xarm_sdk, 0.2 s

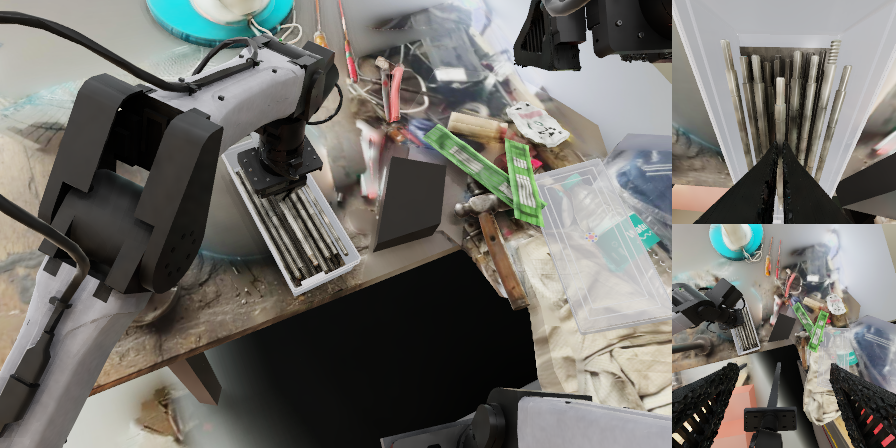R 276 -284 425, 48 -2 -88, -3 -100 1, 94. L 402 -71 47, 0 2 -100, 29 -96 -2, 7. Camera 27 -1 663, 44 -21 -87, -21 -97 13
right.set_servo_cartesian([275.9, -283.7, 425.4, 179.3, -28.8, -1.4])
right.set_gripper_position(850)
left.set_servo_cartesian([402.4, -71.0, 46.5, -179.1, -0.1, 17.1])
left.set_gripper_position(65)

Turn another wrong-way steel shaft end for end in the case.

right.set_servo_cartesian([275.8, -283.7, 425.4, 179.3, -28.8, -1.4])
left.set_servo_cartesian([400.3, -69.3, 40.2, -179.1, -0.2, 17.0])
left.set_gripper_position(0)
